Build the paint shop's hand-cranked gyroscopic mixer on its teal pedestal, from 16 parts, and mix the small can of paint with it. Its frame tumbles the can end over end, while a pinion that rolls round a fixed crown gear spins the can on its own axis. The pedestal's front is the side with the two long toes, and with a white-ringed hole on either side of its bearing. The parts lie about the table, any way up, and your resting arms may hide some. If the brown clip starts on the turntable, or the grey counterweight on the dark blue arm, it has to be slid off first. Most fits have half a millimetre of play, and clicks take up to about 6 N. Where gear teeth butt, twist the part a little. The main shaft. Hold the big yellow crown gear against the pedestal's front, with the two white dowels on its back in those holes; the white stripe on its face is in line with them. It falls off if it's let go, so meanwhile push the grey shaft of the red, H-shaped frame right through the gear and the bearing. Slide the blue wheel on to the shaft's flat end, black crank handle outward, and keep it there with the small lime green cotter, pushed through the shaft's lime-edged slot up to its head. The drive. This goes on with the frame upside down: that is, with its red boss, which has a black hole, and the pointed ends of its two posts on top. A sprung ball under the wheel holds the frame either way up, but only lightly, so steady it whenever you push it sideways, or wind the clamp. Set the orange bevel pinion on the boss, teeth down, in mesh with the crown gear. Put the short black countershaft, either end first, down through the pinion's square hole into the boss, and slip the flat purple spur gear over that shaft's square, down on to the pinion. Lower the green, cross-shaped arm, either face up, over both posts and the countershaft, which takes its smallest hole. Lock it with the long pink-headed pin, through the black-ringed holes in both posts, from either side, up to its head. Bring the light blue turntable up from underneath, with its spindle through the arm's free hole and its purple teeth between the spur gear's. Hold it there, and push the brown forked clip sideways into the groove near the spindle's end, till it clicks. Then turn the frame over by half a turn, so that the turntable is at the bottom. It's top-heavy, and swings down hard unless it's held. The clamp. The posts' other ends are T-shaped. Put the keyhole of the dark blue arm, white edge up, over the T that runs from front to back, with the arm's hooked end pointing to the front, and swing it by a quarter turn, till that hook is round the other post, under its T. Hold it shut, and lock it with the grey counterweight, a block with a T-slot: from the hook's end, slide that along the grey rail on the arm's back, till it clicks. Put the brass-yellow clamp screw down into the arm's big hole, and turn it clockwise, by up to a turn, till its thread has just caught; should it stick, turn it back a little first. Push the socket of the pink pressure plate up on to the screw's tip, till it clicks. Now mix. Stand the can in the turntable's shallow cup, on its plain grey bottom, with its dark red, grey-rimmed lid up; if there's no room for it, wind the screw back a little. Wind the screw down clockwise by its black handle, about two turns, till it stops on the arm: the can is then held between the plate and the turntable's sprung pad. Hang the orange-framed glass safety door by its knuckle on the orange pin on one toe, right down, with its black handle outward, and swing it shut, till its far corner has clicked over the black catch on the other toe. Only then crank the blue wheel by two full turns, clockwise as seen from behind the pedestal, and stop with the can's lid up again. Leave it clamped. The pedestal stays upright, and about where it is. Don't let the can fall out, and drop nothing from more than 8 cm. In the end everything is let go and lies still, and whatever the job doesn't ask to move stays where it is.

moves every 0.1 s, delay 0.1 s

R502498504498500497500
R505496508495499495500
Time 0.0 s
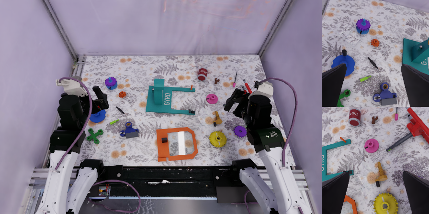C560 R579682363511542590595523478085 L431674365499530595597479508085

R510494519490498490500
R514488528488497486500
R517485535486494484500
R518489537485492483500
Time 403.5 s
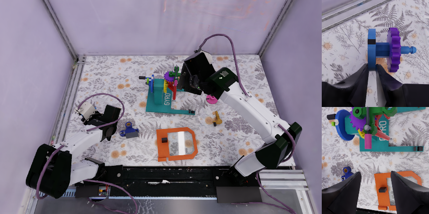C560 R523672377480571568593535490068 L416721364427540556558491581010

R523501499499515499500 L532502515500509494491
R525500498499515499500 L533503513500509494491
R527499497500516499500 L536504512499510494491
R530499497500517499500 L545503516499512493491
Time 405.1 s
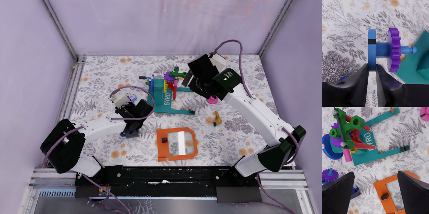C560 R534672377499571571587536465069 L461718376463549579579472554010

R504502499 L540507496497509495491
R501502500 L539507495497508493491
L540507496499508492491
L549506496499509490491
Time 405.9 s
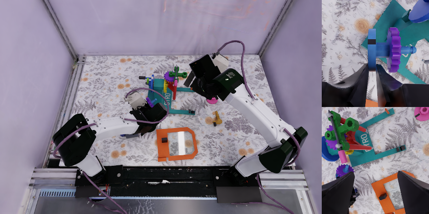C560 R535672376501571570586535463069 L484718374482552583582460542010

L546501500503507486491
L547499499503507485491
L549497498503507484491
L556496496503508482491
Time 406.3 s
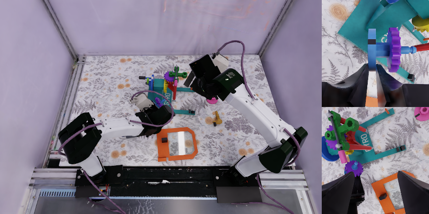C560 R535672376501571570586535463069 L495718374492551586579451537010

L546497496502507485491
L546496497503507483491
L547494497503507482491
R499498500 L552493497504507481491
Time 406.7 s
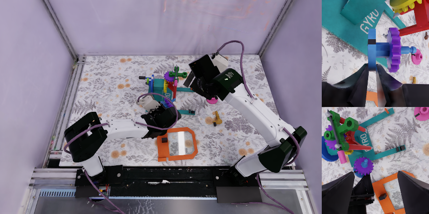C560 R535673376501572570587534463069 L507716373504548588573438530010

R499498500 L553491506506505478491
L552489517508502475491
R499498500 L540489518507501478491
L538487524508499476491
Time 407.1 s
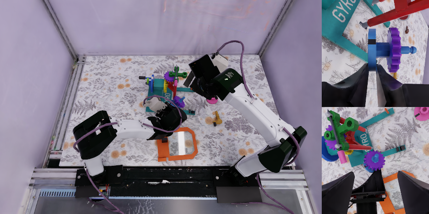C560 R535673376501571570587534463069 L519716375513543589563427526010

L538483528510498474491
L539481534512497471491
L535482538513495469491
L527481537514495469491
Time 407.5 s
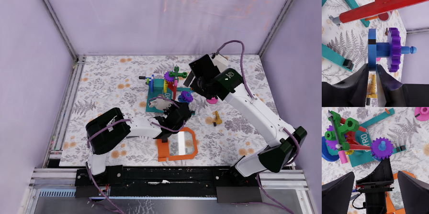C560 R535672376501571570586534463069 L530714383518531593544413521010

L523477536515494468491
L517475533516494468491
L512474531516495468491
L499477523513496473491
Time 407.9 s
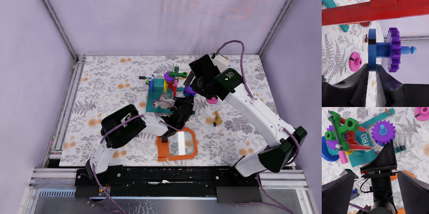C560 R535672376501571570586534463069 L536713392519516597521403512010

L489478516511498479491
L488480509508499485491
L486486504506500490491
L487494500503501495491
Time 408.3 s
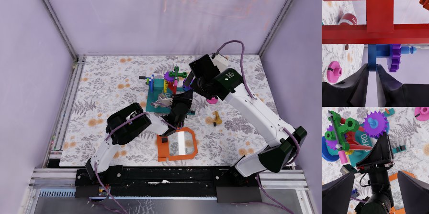C560 R535672376501571570586534463069 L534708397517506598505400505010

L486498499502502497491
L486497499502502498491
L487492499502502497491
L489488499503503496491
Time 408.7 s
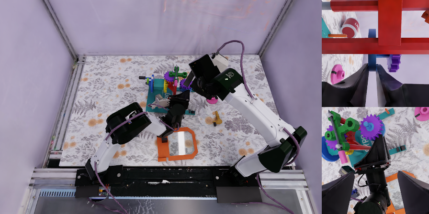C560 R535672376501571570586534463069 L530711397515507599506400506010

L490485498503504496491
L492483498504504495491
L494480498504504495491
L498479498504504495491
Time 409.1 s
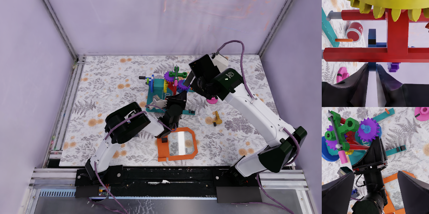C560 R535672376501571570586534463069 L527712397514507599506400506010

L499481497504504496491
L499481497503503496491
L499482497503503496491
L499484498503503496491
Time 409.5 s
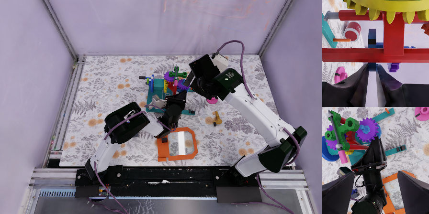C560 R535672376501571570586534463069 L527711397516506599505400506010

L500488499503502497491
L500496500
L501503500
L501505500
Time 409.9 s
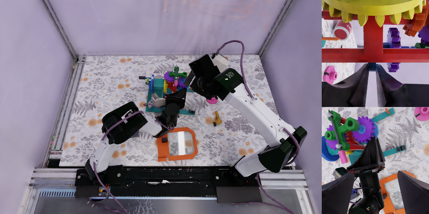C560 R535672376501571570586534463069 L527706397517502598500400502010

L500506500
L500506500
L500506500
L500506500
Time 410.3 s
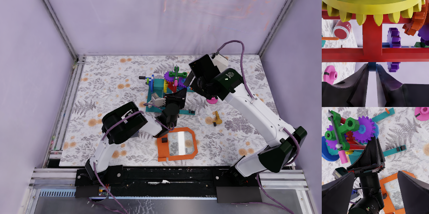C560 R535672376501571570586534463069 L527706397518502598501400502010

L500505500
L500505500
L500505500
L500503500
L500500500
L500499500
L501498500498499501491
L501497500
L501495500
L501491500
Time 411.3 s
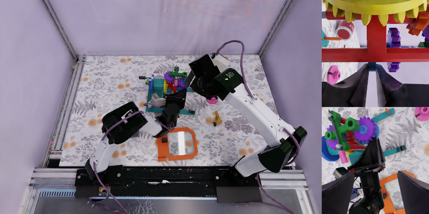C560 R535672377501571570586535464069 L527708397518505598504400504010

L502487500
L502484500
L502482500501500497491
L502481500501500497491
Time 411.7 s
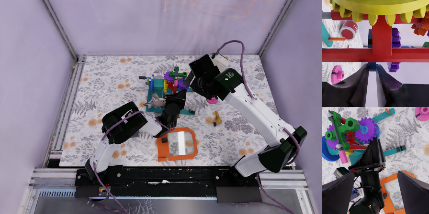C560 R535672377501571570586535464069 L527709396517506598506400505010

L502480500502500496491
L502479500502500496491
L502480500502500496491
L502480500502500496491
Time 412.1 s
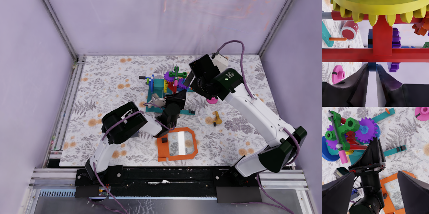C560 R535672377501571570586535464069 L527709396517506598506400505010

L502481500502500496491
L502486501501500497491
L502493501
L502499501
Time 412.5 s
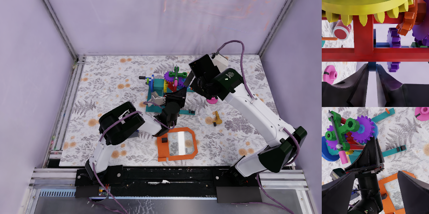C560 R535672377501571570586535464069 L527704397518504598503400504010

hold
hold
hold
hold
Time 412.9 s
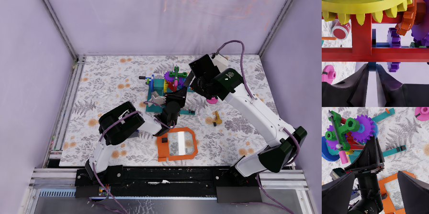C560 R535672377501571570586535464069 L527704397518504598502400504010

L500500499
L500499500
L501497499501499500491
L500495500
L500494500
L499494500
L499494500
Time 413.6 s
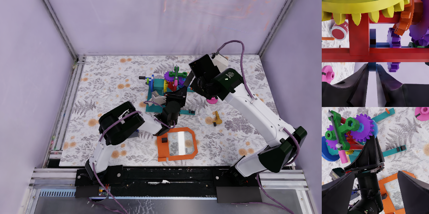C560 R535672377501571570586535464069 L527703397517504598502400504010

L499493500
L499493500
L499493500
L499493500
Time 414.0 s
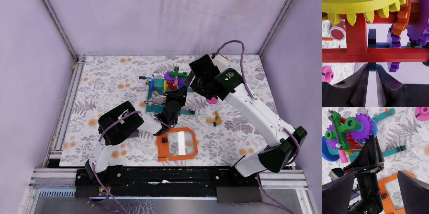C560 R535672377501571570586535464069 L527702397517504598502400504010

L499493500
L499492500
L499491500
L499491500
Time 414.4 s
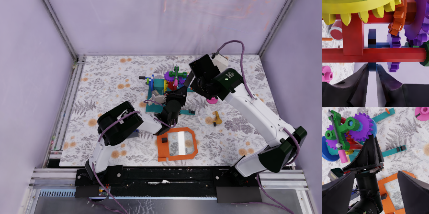C560 R535672377501571570586535464069 L527701397517504599502400504010

L499491500
L499490500
L499490500501499499491
L499490500
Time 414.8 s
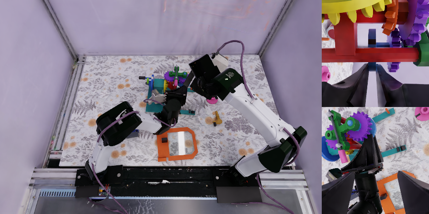C560 R535672377501571570586535464069 L528699397517504599502400504010

L499492500
L499495500
L498495500
L499496499
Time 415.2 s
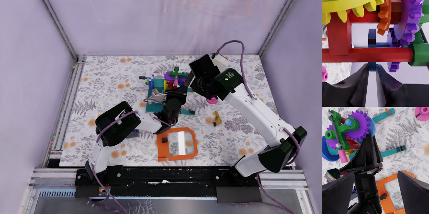C560 R535672377501571570586535464069 L528698397516503599501400503010

L499496499
L498496499
L499496499
L499497499
hold
L499498500
L499498500
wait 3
R506505508500500497500
R511509516499501495500
R519516526499501493500
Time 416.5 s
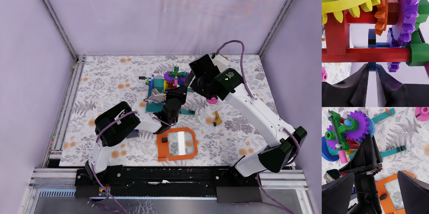C560 R536672377501571571586535463069 L527697397516503599501400503010

R525523532497501490500
R526529536496500489500
R527534534494499488487
R527536533494499488487
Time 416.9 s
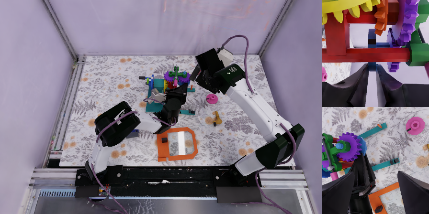C560 R544675387509570570587529460066 L527697397516503599501400503010

R527537531494499488490
R523539533494498490500
R519541535494498491500
R516542537494498492500
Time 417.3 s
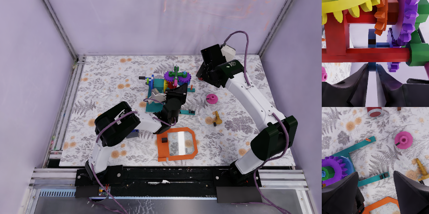C560 R553682397516571568588520458057 L527697397516503599501400503010

R515543537494498493500
R515542536495498493500
R516539537497498494500
R511527527498498496500
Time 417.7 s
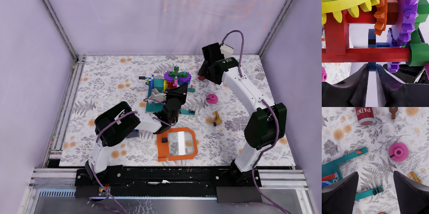C560 R557692406521573565589513457057 L527697397516503599501400503010

R512527527498498496500
R513528528498499496500
R517533533498499496500
R514528526498499497500
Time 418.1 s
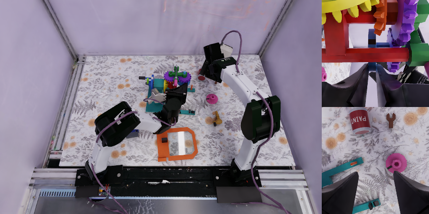C560 R562700415524574563590509456057 L527697397516503599501400503010

R516529524498499497500
R516528525499499497500
R519532529499499497500
R516529523498499497500
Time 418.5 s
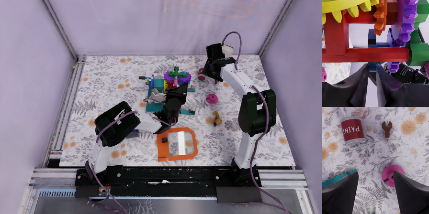C560 R567707421526574562589506456057 L527697397516503599501400503010

R516529520498499497500
R514524517499498497500
R514522519
R514523517499499498500
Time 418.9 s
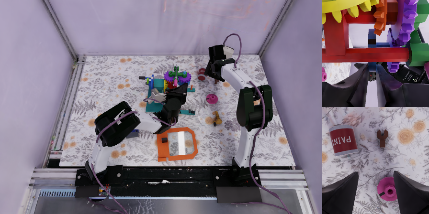C560 R571713425528574561590503456057 L527697397516503599501400503010

R513523514
R509519512
R506514509499499499500
R505513508
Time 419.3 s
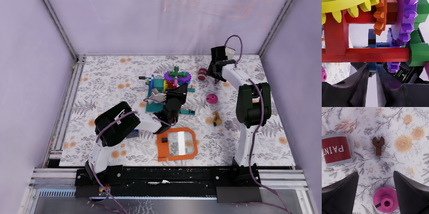C560 R575718428529574561589502455057 L527697397516503599501400503010

R506513507
R507515507498499499500
R508517507
R507518507497499499500
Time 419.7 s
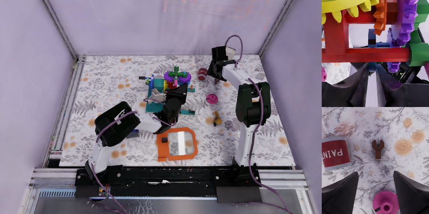C560 R576719430529574561590502456057 L527697397516503599501400503010

R505515505
R504512504
R503510503
R502509503
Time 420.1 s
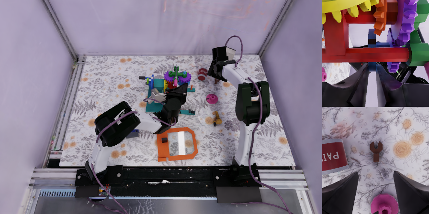C560 R577721430529574560590501456057 L527697397516503599501400503010

R502509503
R502509503
R502509502
R502507500
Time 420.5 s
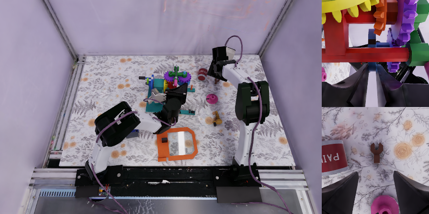C560 R577722431529575560590500456057 L527697397516503599501400503010

R501503500
hold
hold
hold
R501507501501501499486
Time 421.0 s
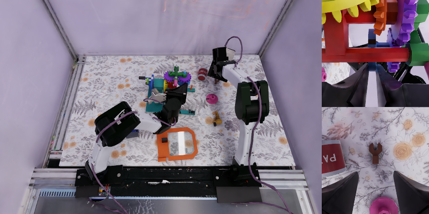C560 R577723431529575560590500456057 L527697397516503599501400503010

R502514503501501499486
R503523504500501498489
R504531502
R505534499498501497500
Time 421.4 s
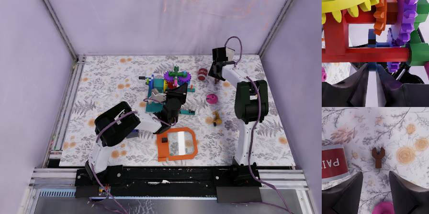C560 R577725434529573562590502456043 L527697397516503599501400503010

R505527497498502498500
R506522496498502498500
R506518497499502498500
R506517497499502498500
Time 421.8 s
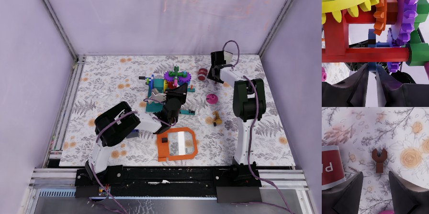C560 R577731435529574561590501457042 L527697397516503599501400503010

R506519495498502498500
R506520494497502498500
R507520493497502498500
R507521493497501498500
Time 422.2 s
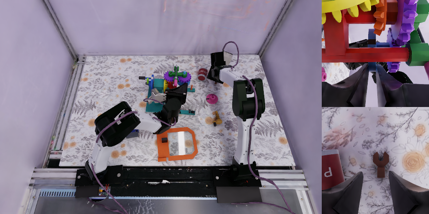C560 R577733436529573562590502456042 L527697397516503599501400503010

R506518492497501498500
R505515492497501498500
R504513492497501498500
R504512491497501498500
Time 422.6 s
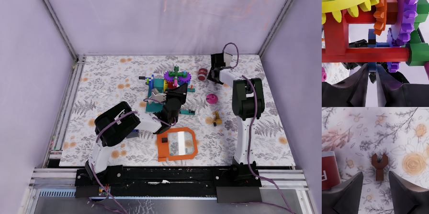C560 R578735437529573562590502456042 L527697397516503599501400503010

R504512491497501498500
R504512490497501498500
R504511491497501498500
R503506495498501498500
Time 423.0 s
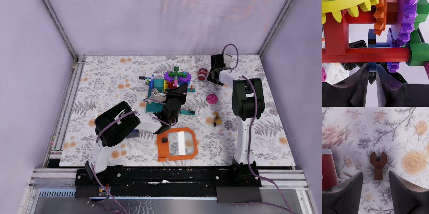C560 R578738435529574561590500456042 L527697397516503599501400503010

R502501499
hold
hold
hold
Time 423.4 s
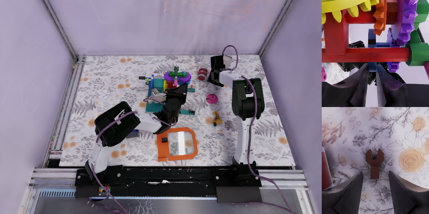C560 R579738434531574560590499456042 L527697397516503599501400503010

hold
R499499500500500500460
R499499500500500500460
R499499500500500500471
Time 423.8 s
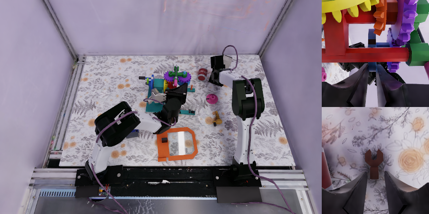C560 R579738434531574560590498456012 L527697397516503599501400503010

R499499500500500500489
R499499500500500500489
R499499500500500500489
R499492500
R500485500
R500475500
R500465500
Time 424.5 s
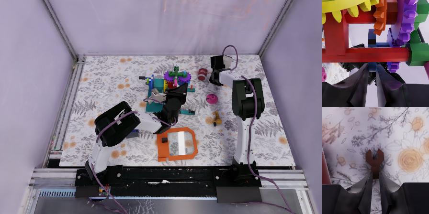C560 R579738434531574559590498455012 L527697397516503599501400503010

R499460501
R499458502
R500462501503500501490
R500465502504501501490
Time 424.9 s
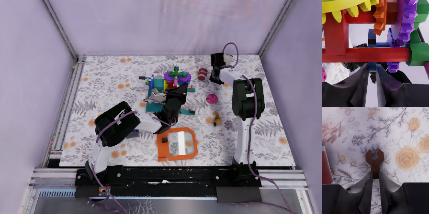C560 R579735433532576557590496456012 L527697397516503599501400503010

R500468502504500501490
R499470503505500501490
R499471504505500501490
R498470505506500501490
